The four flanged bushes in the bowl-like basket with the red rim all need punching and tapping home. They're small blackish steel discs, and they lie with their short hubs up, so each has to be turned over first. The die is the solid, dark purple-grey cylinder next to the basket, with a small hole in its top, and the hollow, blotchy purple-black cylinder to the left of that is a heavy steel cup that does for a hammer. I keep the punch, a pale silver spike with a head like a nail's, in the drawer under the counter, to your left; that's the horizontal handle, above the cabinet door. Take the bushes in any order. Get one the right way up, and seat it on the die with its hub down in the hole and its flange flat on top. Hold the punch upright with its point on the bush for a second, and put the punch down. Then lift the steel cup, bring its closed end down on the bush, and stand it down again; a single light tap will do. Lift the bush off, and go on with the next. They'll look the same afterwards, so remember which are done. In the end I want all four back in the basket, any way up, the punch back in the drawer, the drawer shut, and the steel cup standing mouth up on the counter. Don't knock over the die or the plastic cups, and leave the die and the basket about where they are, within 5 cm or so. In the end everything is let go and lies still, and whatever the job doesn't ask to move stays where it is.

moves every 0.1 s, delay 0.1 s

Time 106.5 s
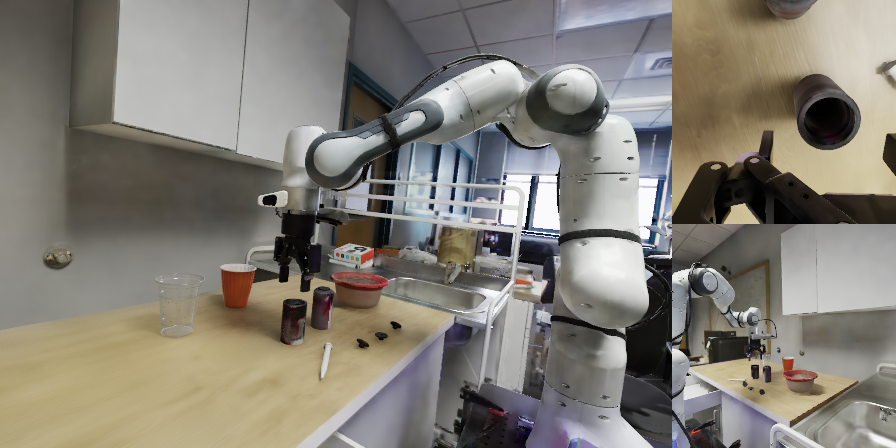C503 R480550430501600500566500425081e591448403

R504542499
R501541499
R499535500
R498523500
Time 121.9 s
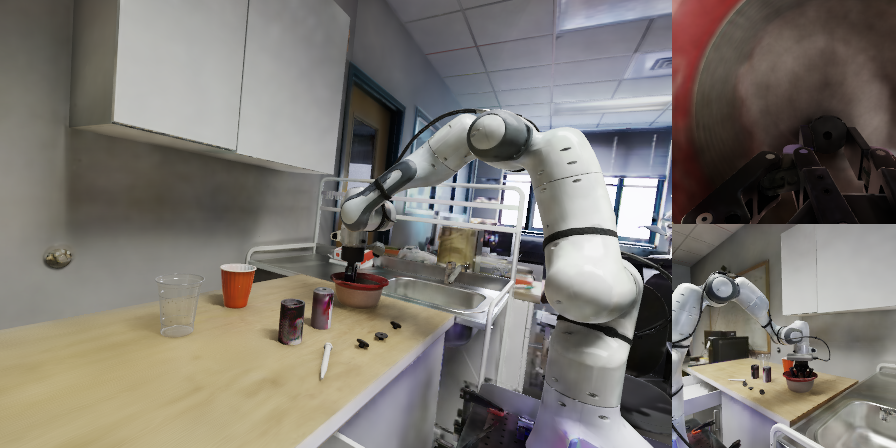C503 R517574509500600499485499401030e589457429

R502502500501499500509
R502491500500499500509
R502478500
R502453500
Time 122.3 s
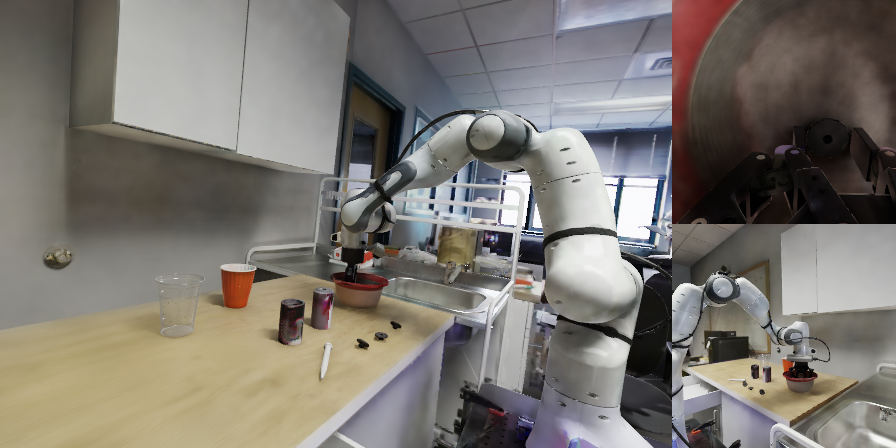C503 R517575509500600499485499401039e589457429

R502432500
R519419490496489503507
R535416480492478506507
R552429467488466511505
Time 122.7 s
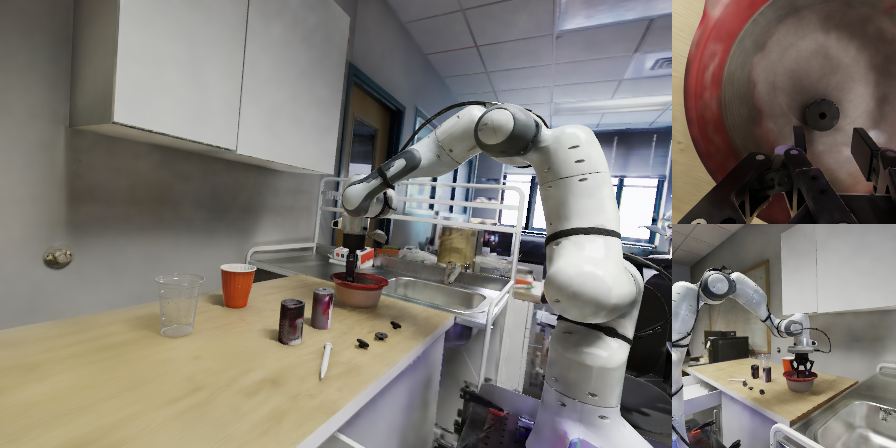C503 R518561510499600499491499400043e592454425

R544451469489473510500
R551462460488467513500
R552475450488462517500
R540481456491469515500
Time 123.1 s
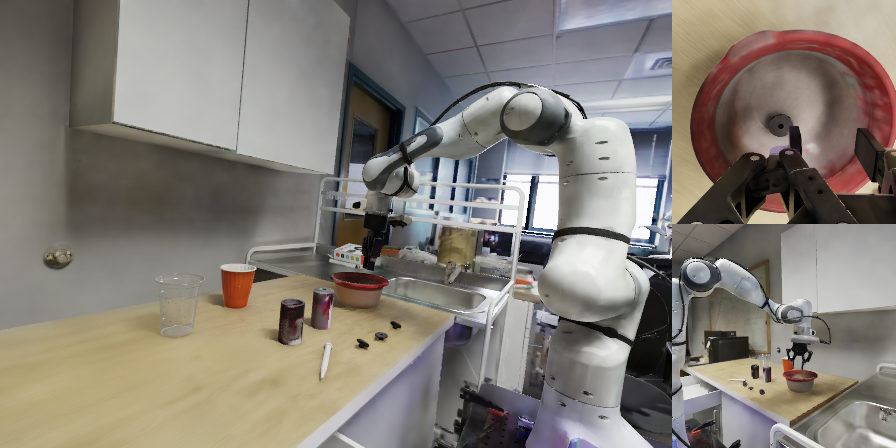C503 R531548503491599486524488404046e602449417

R546483451491467518500
R546495440491463522500
R548506429491458527500
R537525427493464525500
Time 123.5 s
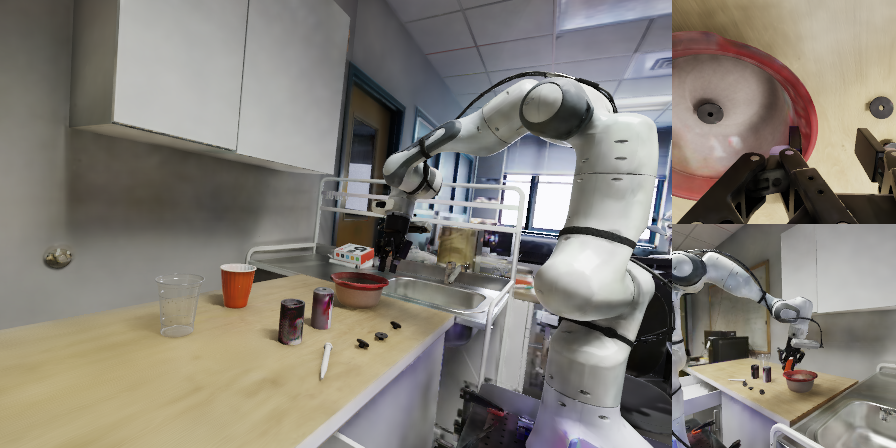C503 R544548491482594471560487421046e609446410

R524538429495472522500
R507541440498482515500
R495539453500490510500
R491527468501495506500
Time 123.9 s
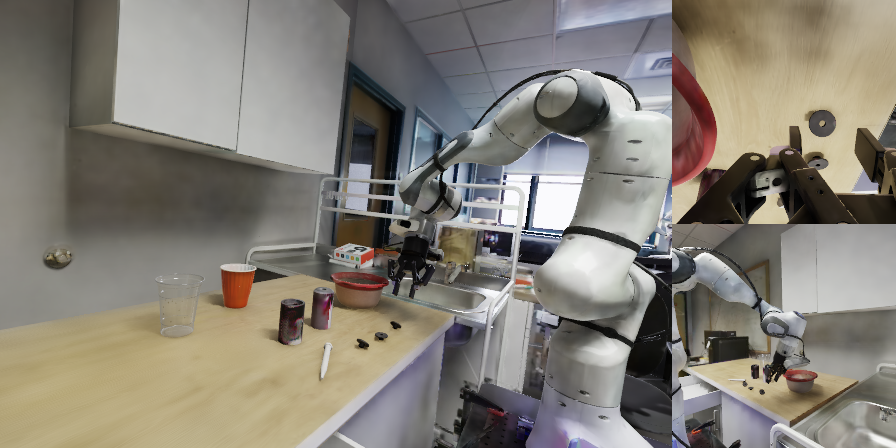C503 R552561473475587458581495442046e613444406

R489515478501498504500
R490503488501499504500
R492496494501500504500
R493493497501500503500
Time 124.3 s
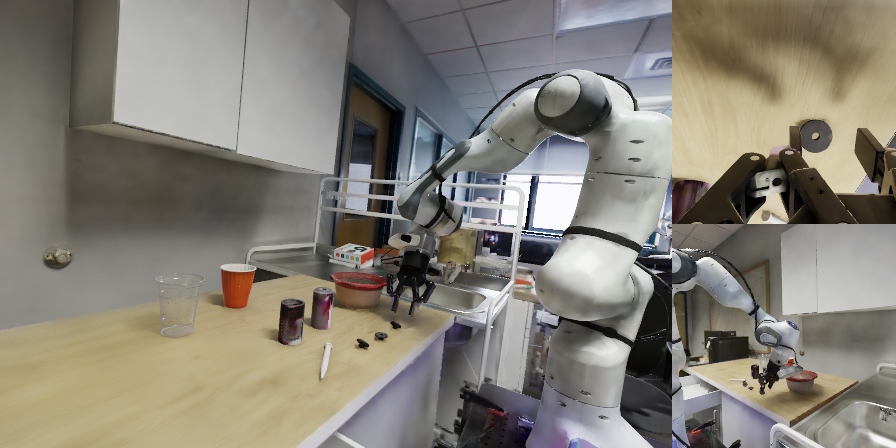C503 R550569467475587457583497444046e612444405

R494492498501500503500
R494492498501500503500
R494492497
R495492497
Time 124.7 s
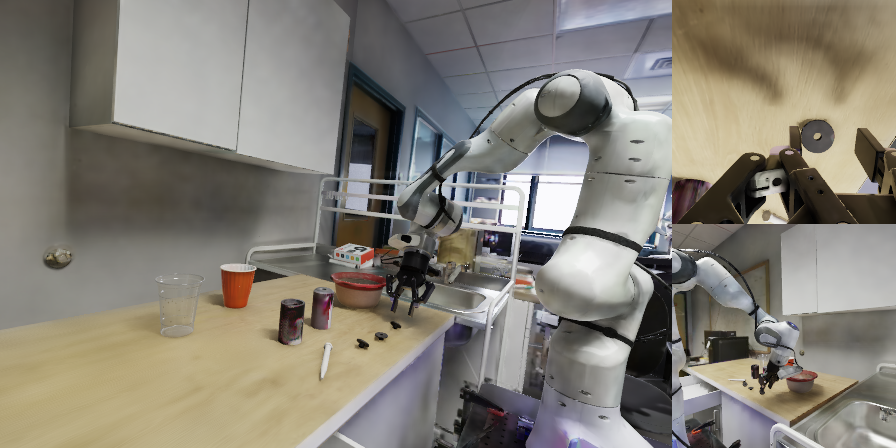C503 R550569466474587458583498445046e612444405

R497493498
R499494498
R501496498
R502499498
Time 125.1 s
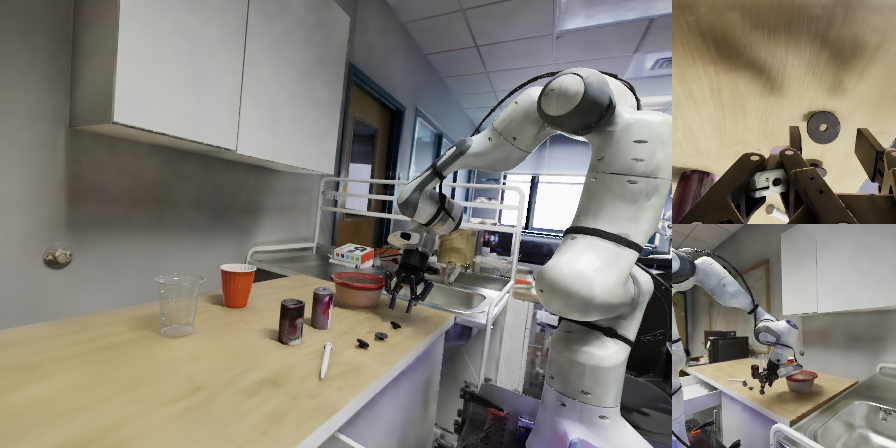C503 R548567466472587459583500445046e613444404

hold
hold
hold
hold
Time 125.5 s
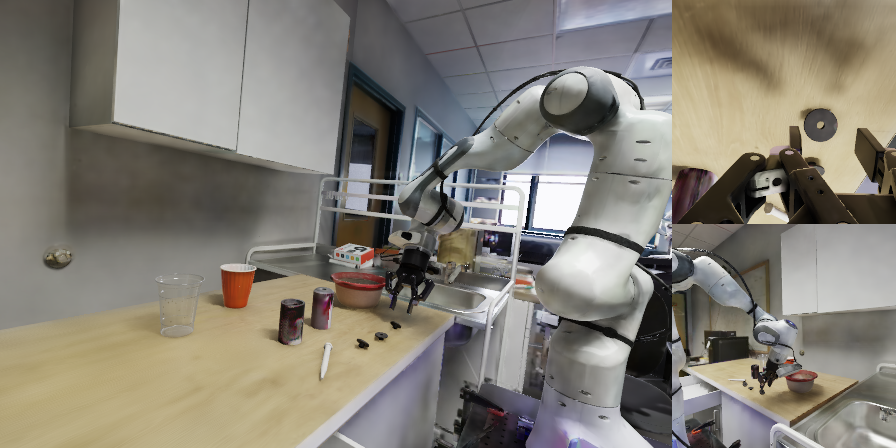C503 R549567465472587459583500444046e613444403

hold
R498508497
R496515492
R494520490
R493523490
R493522493
R493520495
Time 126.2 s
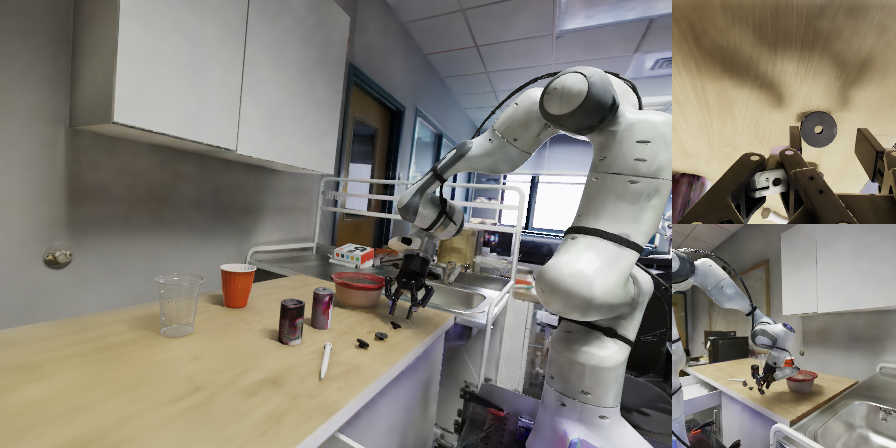C503 R548571462472586458583500444046e613444403

R494515498
R494510500
R495507501
R495505501
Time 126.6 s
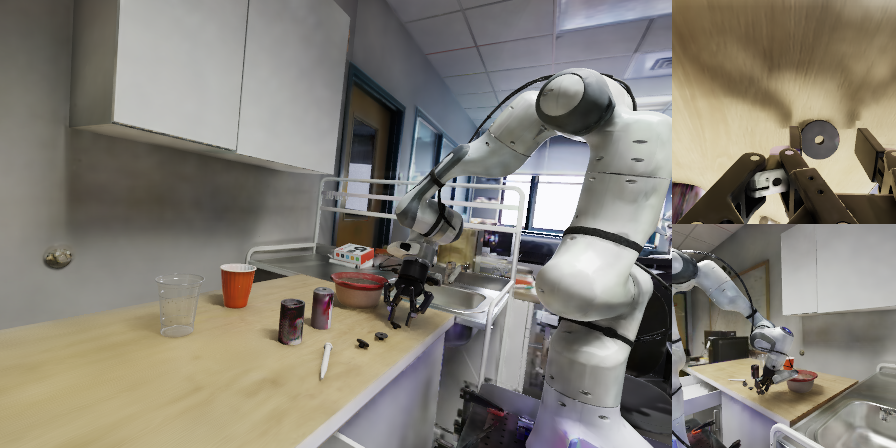C503 R548574461472586458583500444046e612444404

R495505501
R496505501
R496505501
R498503502
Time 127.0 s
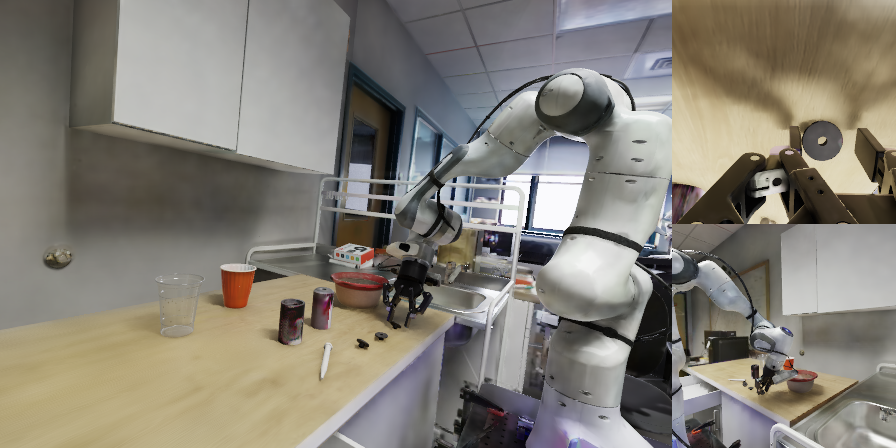C503 R547575461472587459583500444046e611444405

R499502502499501500460
R499500502499501500460
R499498503500501500460
R500498503500500500466
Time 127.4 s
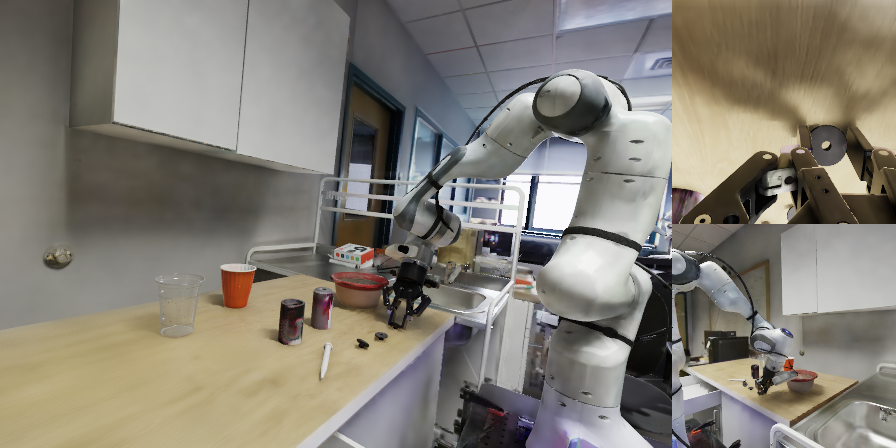C503 R546576461472587458583500444032e611444406

R499487502500500500470
R498476501500500500470
R483460496506500496470
R469445490511500491490
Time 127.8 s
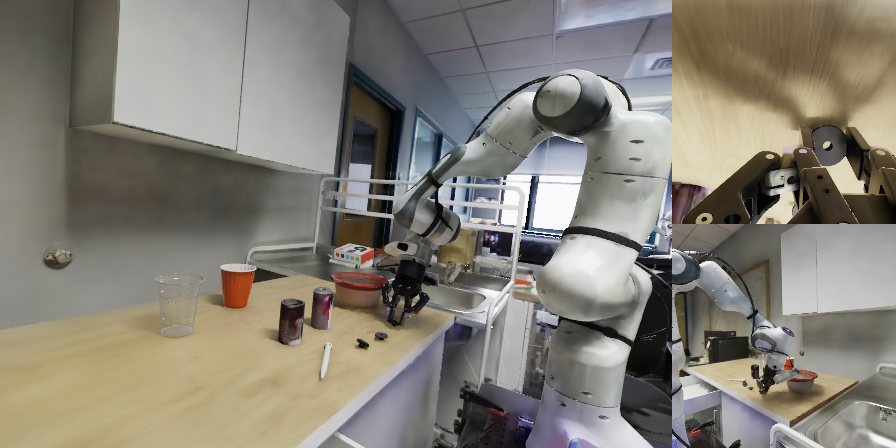C503 R545574463471587459583501444030e611444404

R452438483518500486490
R440436478522500483490
R434441478526500481490
R432448482529501480490
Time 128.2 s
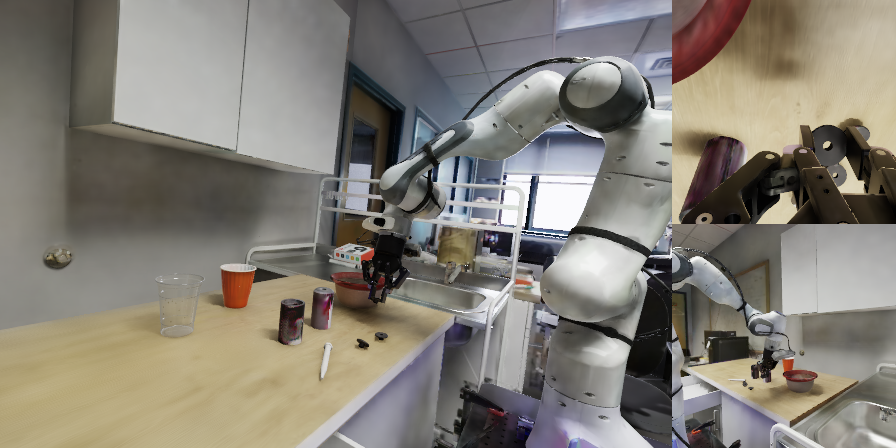C503 R529557459483595474584500445030e613443396

R431458487529502481490
R431465490528503481490
R438480494523503483490
R443492498519503485490
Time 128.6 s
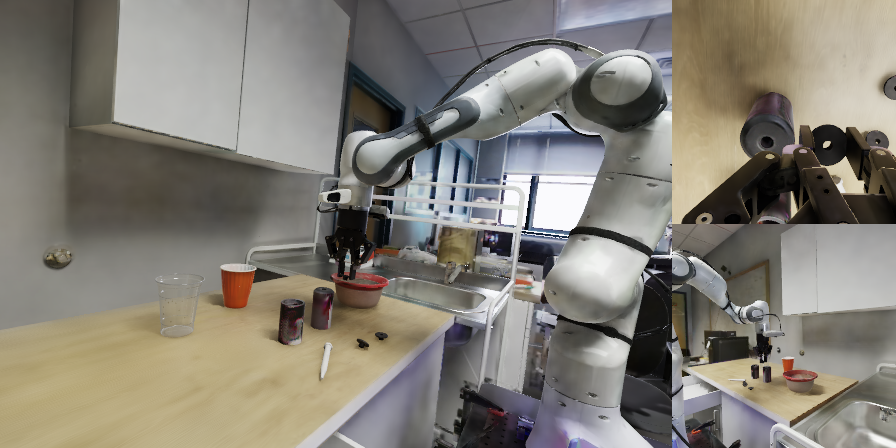C503 R507543452501600504585502447030e608444393

R461506504512504489490
R476514508507504493490
R490512510504504496490
R498505509503503497490
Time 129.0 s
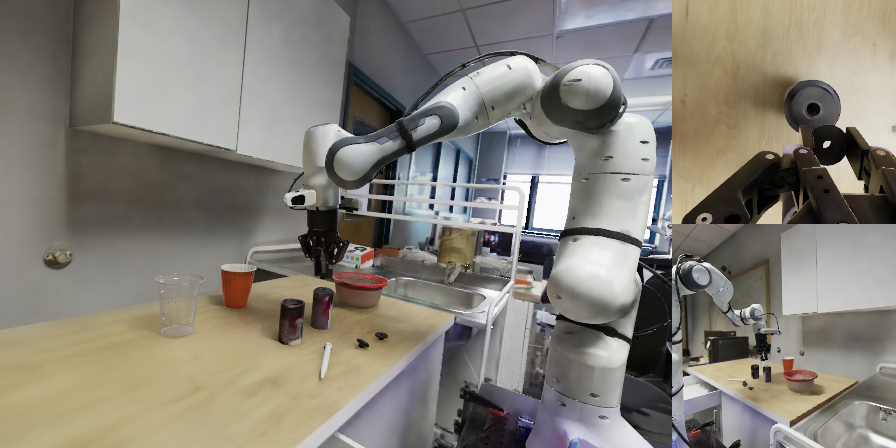C503 R495545450510598516584500446030e599446401

R501498506503502498490
R502494505503502498490
R503494505503502498490
R503495504503502498490
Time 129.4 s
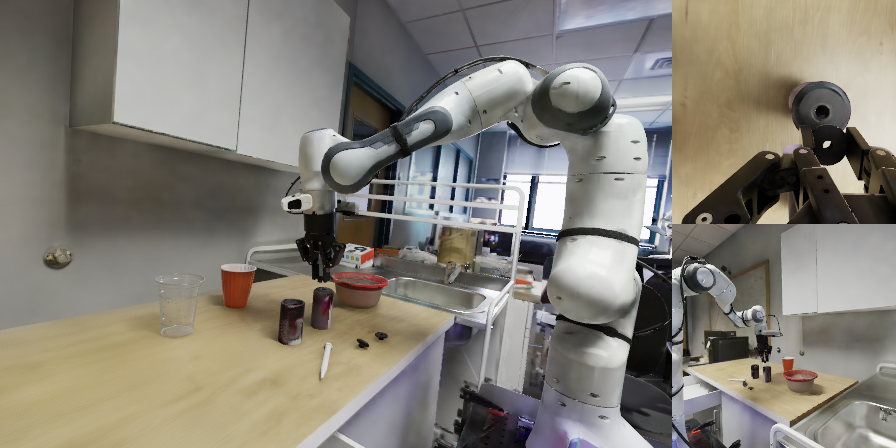C503 R494546451511598516584500445030e597447403

R503496503503501498490
R502498502
hold
hold
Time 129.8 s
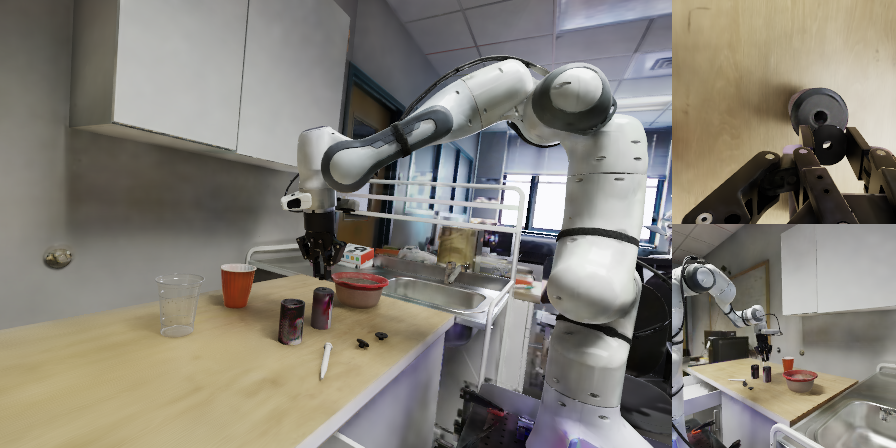C503 R495545452513597519583500444030e596447403

hold
hold
hold
hold
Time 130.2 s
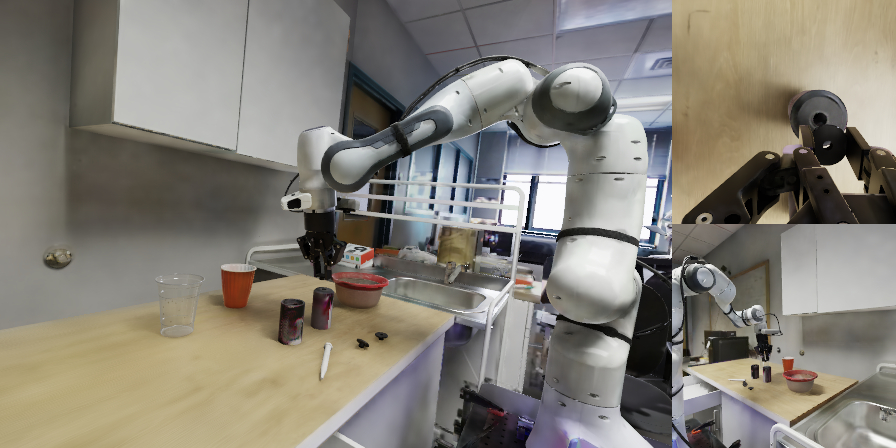C503 R495545452513597519583500444030e596447403

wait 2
R502503504
R505506509
R506511510
R506515510
R504516506
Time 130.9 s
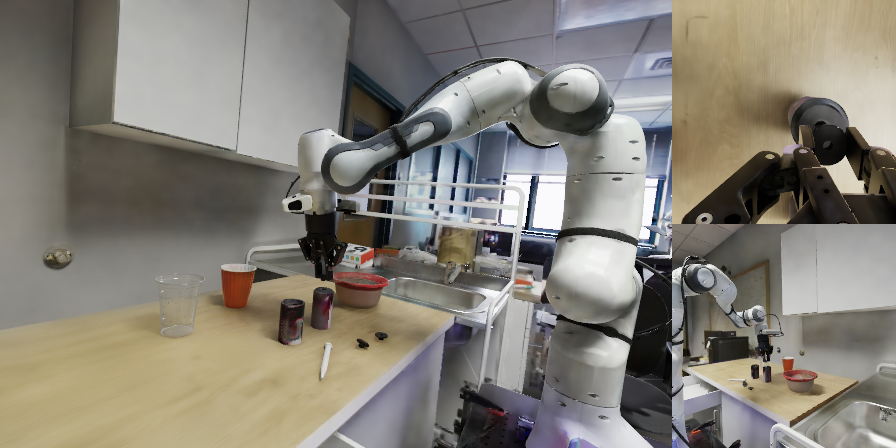C503 R496546454514597519582499443030e596447404

R503515503
R502511501
R502507501
R501504501
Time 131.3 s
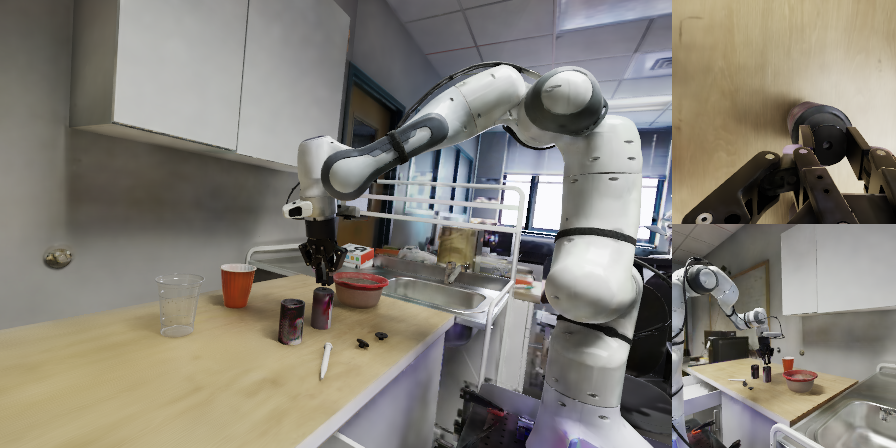C503 R497550455515597518582498443030e595447406

R501503501
R502503501
R503501501
R503499500
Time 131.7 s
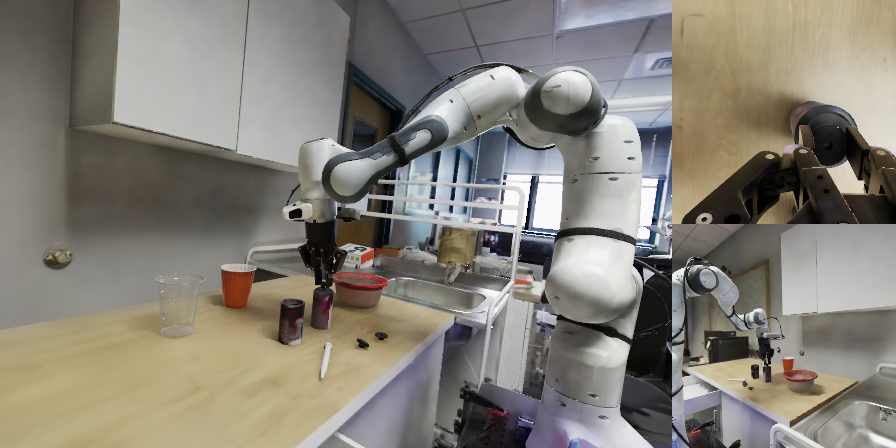C503 R496551455513597518583499444030e595447406

R503497500
R502496499
R501497499
R501499498
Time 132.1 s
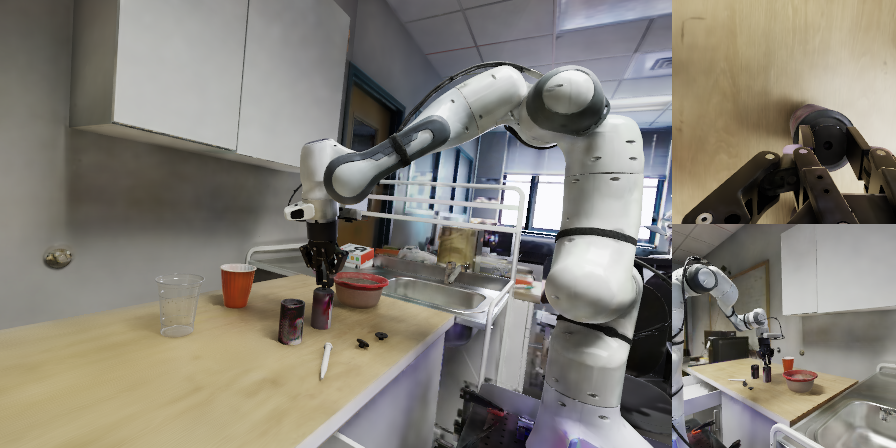C503 R497551456513597519583500444030e596447405

hold
hold
hold
hold
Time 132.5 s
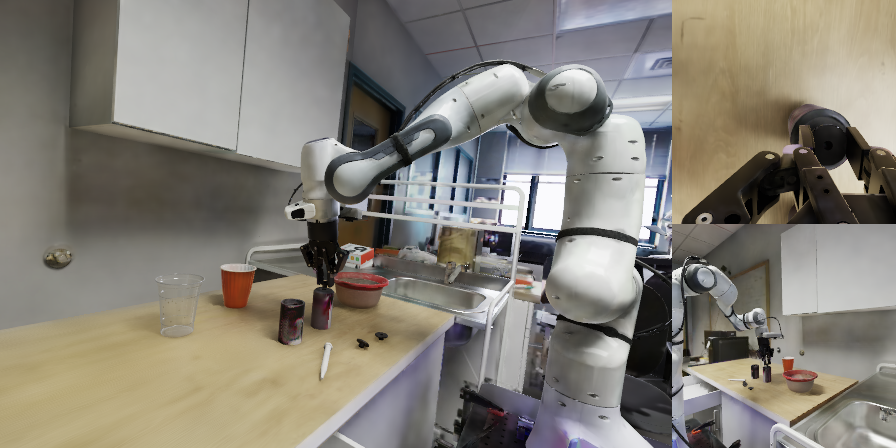C503 R497551455513597519583500444030e596447405

R498501499
R498502499
R498503499
R498504499
R498505499
R498505499
R498506500
R498506500
R498507500
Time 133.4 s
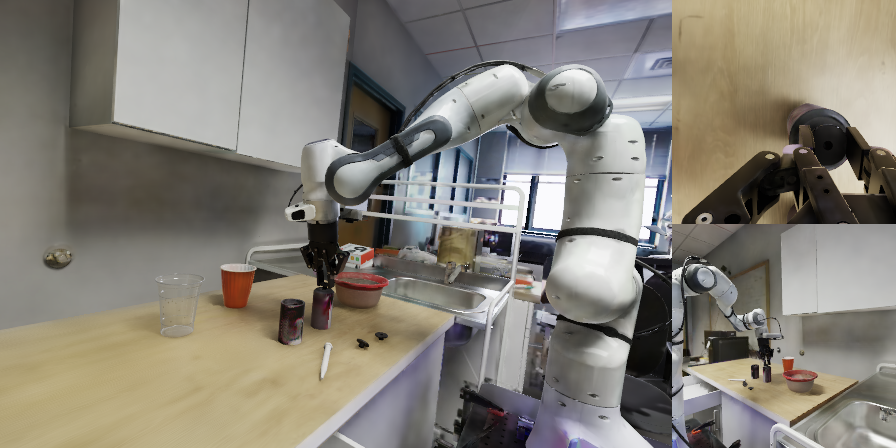C503 R498551455513597519583500445030e596447405

R497507500
R497506500
R497505500
R497505501
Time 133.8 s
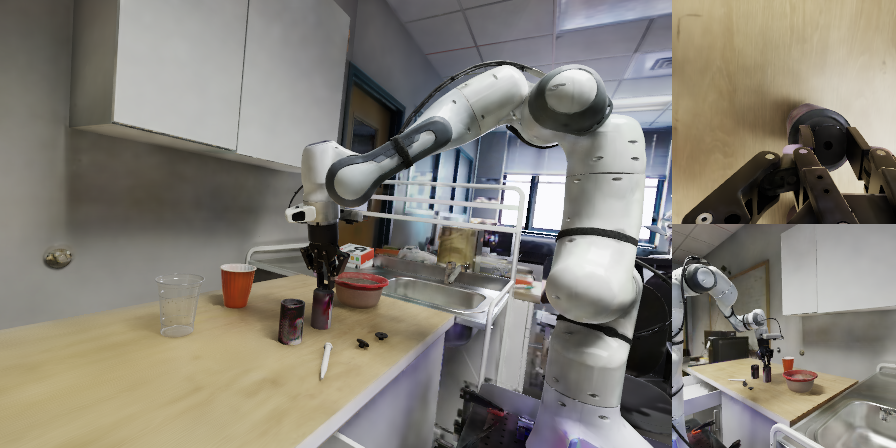C503 R498552455513597519583500445030e596447405

R497505501
R497505501
R497504501
R498504501
R498502501
R498502501
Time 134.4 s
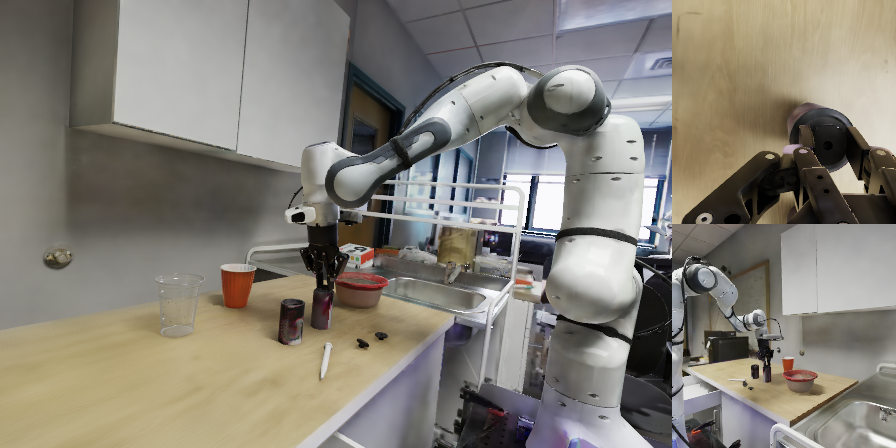C503 R497553455513597519583500445030e596447405

R498502501
R498502500499501500514
R499502500499501500508
R499492500499501500508
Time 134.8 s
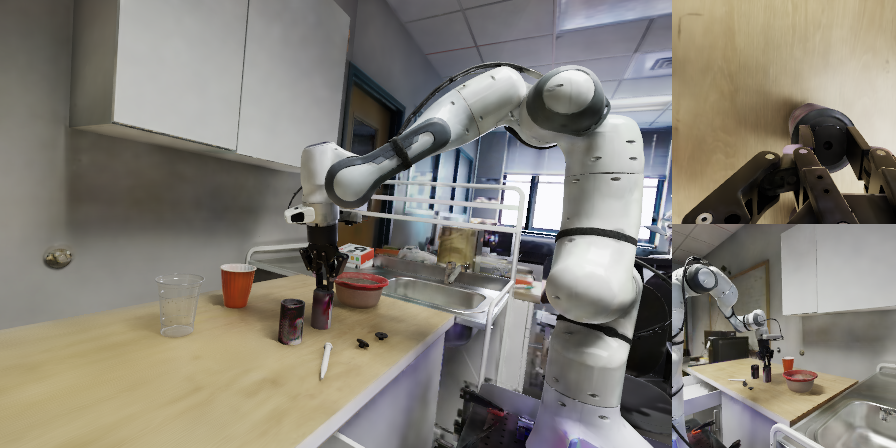C503 R497553455513597519583500445033e596447405

R499482500
R502477480496494500500
R505474459493487501500
R510483430489477502500
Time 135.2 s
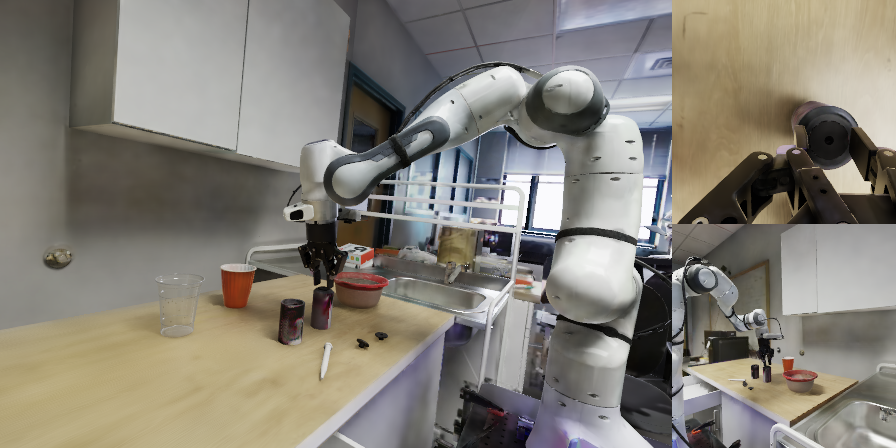C503 R496551454512598518584500446038e596447404

R516492411487470503500
R523505405488468504500
R525516408489468506500
R523525428493473506500
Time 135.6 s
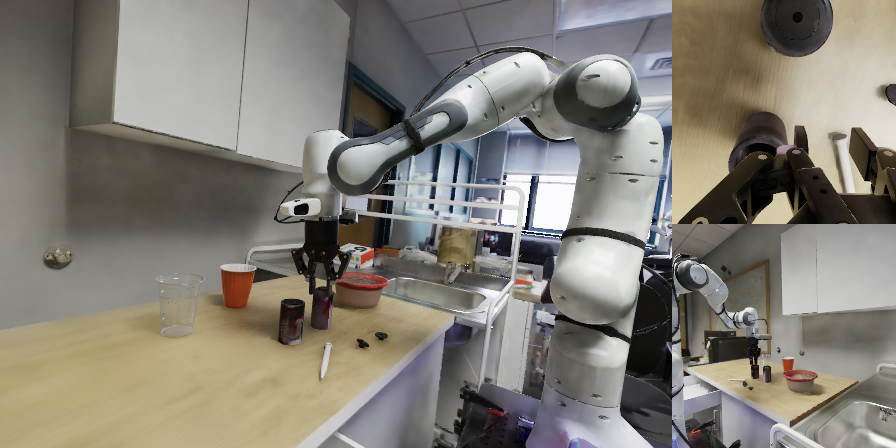C503 R496552428506600505596495472038e601445397

R521530447495479506500
R516527471497487505500
R512522488498493503500
R508511497499496503500
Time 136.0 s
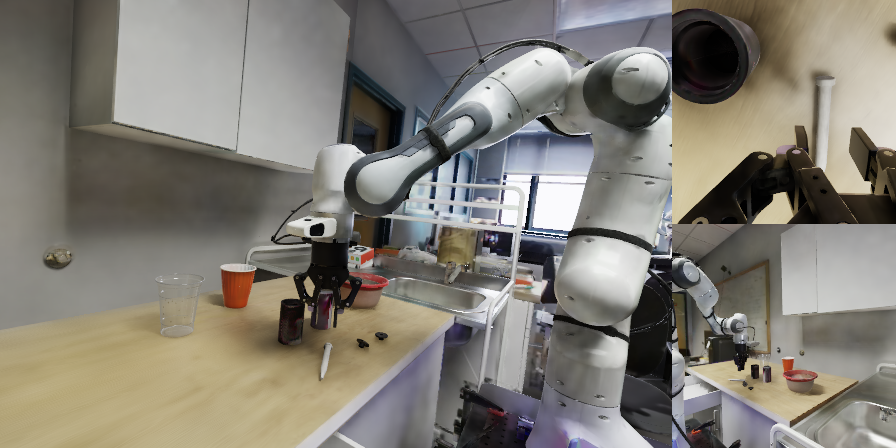C503 R500561412502600500600498491038e605444391

R505503499500497502500
R503498499500498502500
R502496499
R502496499
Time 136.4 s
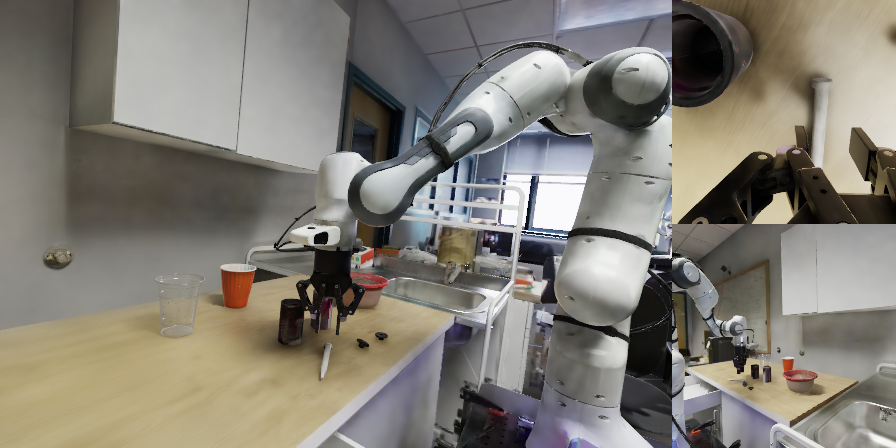C503 R501564412502600500600498492038e605444391

R502496499
R503496499
R503496499
R504497501
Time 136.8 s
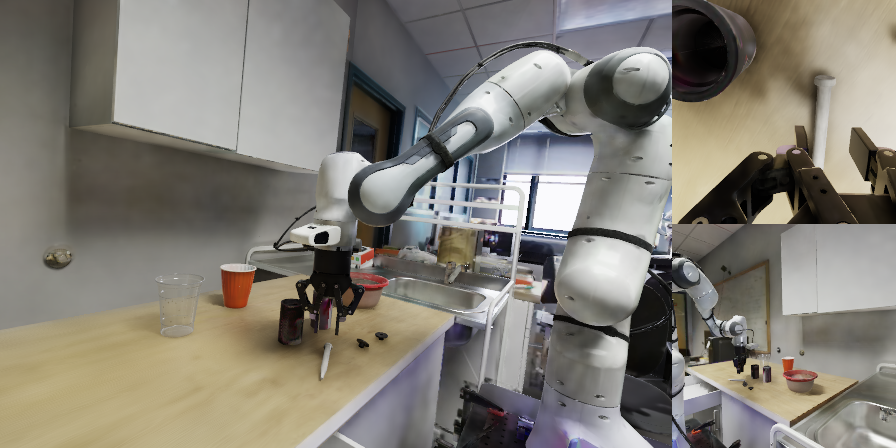C503 R500564411501600499600499494038e605444391

R503497501
R502499501
hold
hold
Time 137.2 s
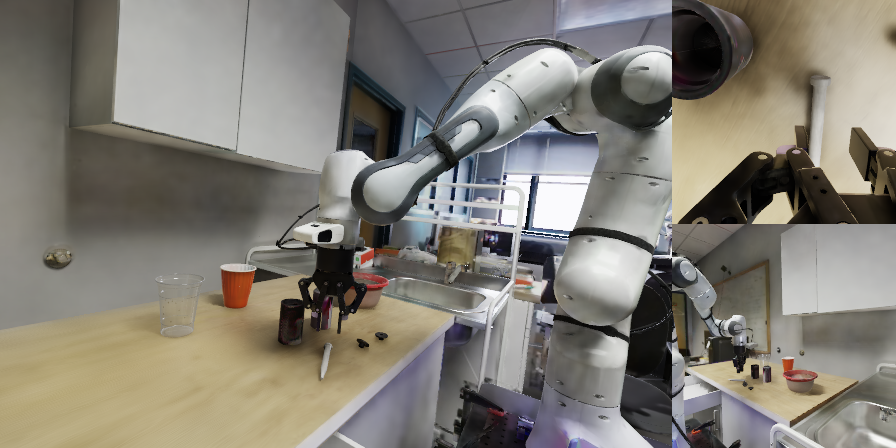C503 R501563411500600500600500494038e606444389

hold
hold
R499509500
R499518500
R500527499
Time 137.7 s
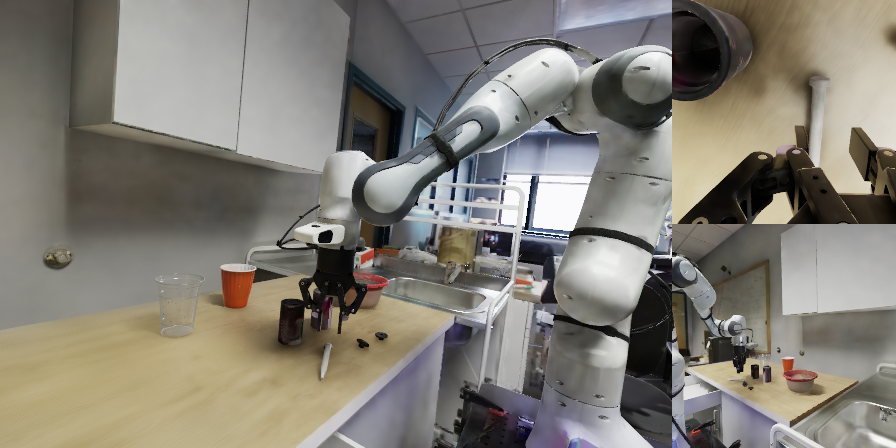C503 R502564411500600500600500494038e606444389

R499532499
R498531500
R497527501
R496522501
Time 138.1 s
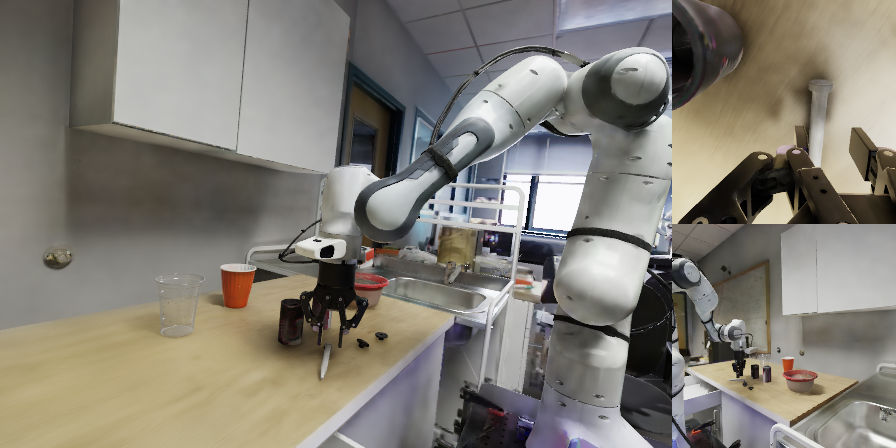C503 R502571411499600499600501495038e604445392

R496519501
R496513501
R496509501
R496506501
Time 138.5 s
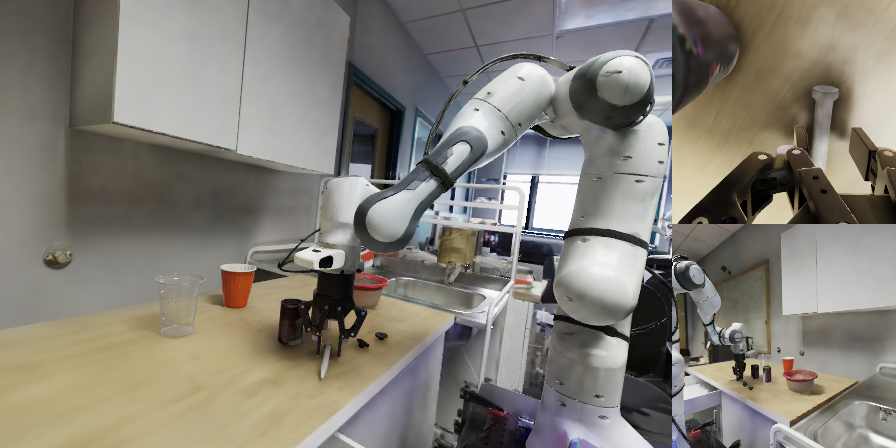C503 R502575411499600499600501495038e601445394

R497505501
R497504501
R497504501
R497504500500501499462
